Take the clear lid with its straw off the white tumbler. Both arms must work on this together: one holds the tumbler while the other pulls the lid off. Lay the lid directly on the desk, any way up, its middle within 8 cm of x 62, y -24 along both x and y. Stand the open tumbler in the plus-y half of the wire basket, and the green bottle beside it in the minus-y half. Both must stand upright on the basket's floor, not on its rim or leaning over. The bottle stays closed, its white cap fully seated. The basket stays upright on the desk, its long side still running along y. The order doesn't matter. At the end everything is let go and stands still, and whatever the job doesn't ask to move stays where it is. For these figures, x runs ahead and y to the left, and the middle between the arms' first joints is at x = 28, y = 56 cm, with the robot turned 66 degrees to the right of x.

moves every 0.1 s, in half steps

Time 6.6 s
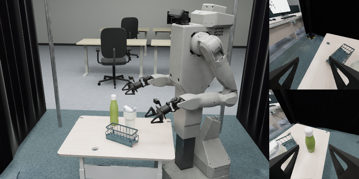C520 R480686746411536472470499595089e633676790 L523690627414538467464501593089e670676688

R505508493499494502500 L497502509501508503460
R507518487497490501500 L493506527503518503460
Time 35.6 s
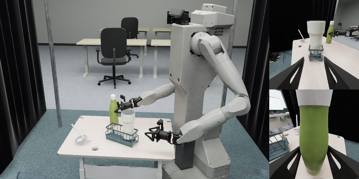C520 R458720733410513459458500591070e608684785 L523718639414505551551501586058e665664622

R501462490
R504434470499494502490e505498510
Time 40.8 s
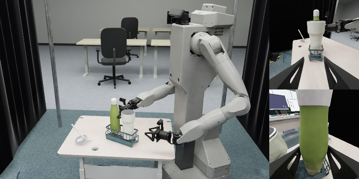C520 R464707676429514431430501572070e591686776 L523718639414505551551501586058e665664622

R501514498
R501512498
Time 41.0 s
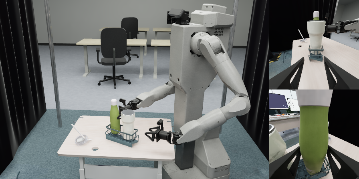C520 R464708676429514431431501572070e591686776 L523718639414505551551501586058e665664622

R501514498
R501512498
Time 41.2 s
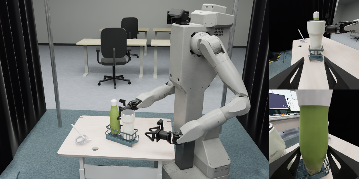C520 R464709676429513431431501572070e591686775 L523718639414505551551501586058e665664622

R501506498
R503506499
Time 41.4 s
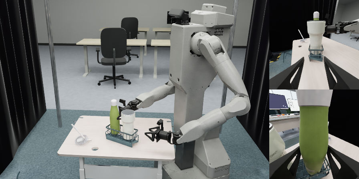C520 R464709676429513431431500572070e591686775 L523718639414505551551501586058e665664622

R503506499
R503506499
R500506500
R500504500
R502504501
R502504501
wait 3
R502502501502500501514
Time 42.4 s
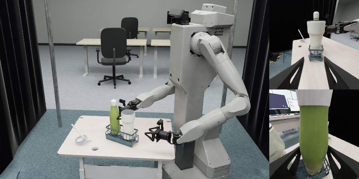C520 R464709676429513431431500572071e591686775 L523718639414505551551501586058e665664622

R500502500502500501514
R500500500500500500512
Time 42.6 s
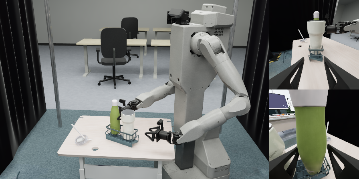C520 R464709676429513431430500572081e591686775 L523718639414505551551501586058e665664622

hold
hold
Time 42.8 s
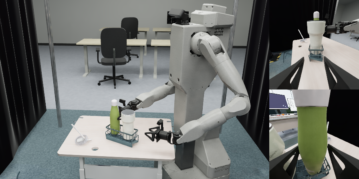C520 R464709676429513431430500572082e591686775 L523718639414505551551501586058e665664622

hold
hold
R509494510
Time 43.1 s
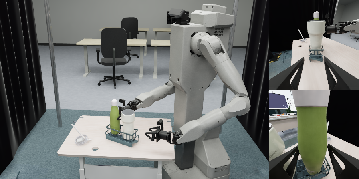C520 R464708676429513431430500572082e591686776 L523718639414505551551501586058e665664622

R519490517
R539476535
